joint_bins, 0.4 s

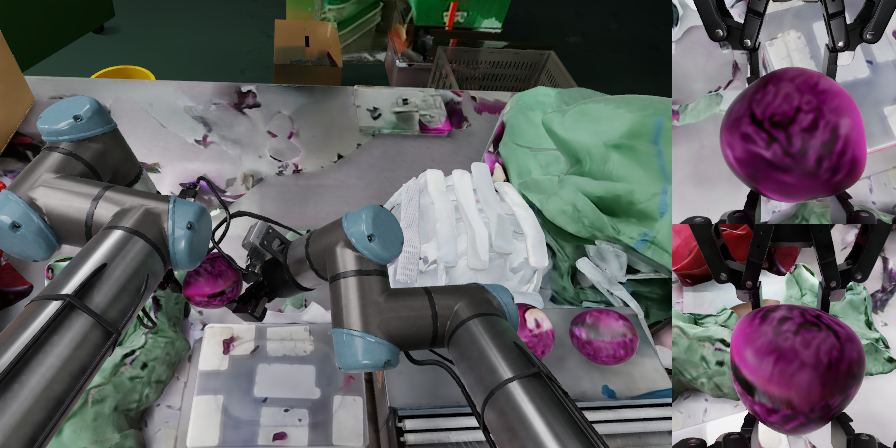R joints 103 -77 102 -132 -53 117, 527 167 234, 9 63 -77, 99 -16 -1, 53. L joints 85 -82 95 -102 -105 -87, 540 263 244, -4 -27 -96, -99 15 0, 52. Camera 149 21 902, 64 1 -77, 11 -99 8

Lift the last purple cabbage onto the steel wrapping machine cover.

93 86 164 133 127 130 152 91 130 120 133 128 129 151
